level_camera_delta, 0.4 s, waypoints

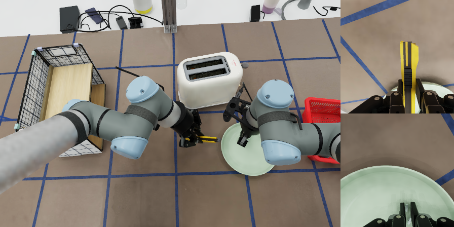R 220 777 267, -1 100 0, 53 0 85, 11. L 58 714 244, 48 87 -15, 30 0 95, 20. Camera 799, -5 90 43, 100 6 0

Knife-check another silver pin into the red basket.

R500504499500500500501 L500500500500500500480
